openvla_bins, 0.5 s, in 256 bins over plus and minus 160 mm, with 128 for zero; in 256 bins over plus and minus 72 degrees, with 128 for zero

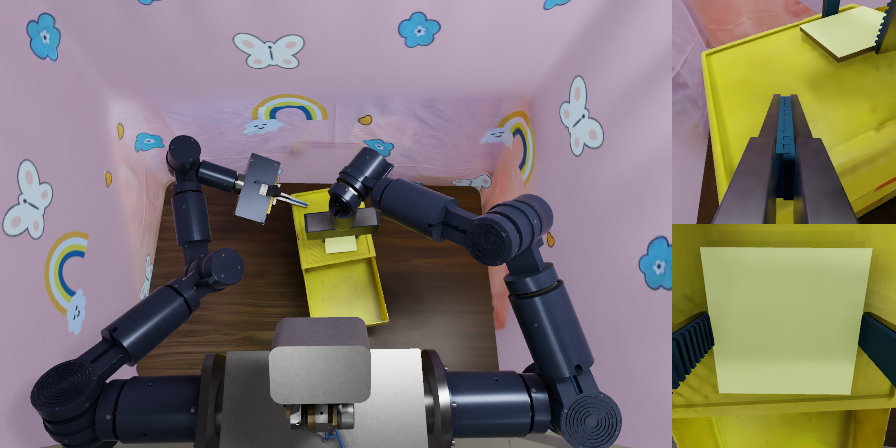R 10 32 1079, -2 26 96, 99 -10 5, 76. L -86 -50 1108, 90 28 32, -23 95 -20, 0. Camera 1257, 1 -36 -93

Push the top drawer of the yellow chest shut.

128 128 129 128 128 129 254 128 128 128 128 128 128 0
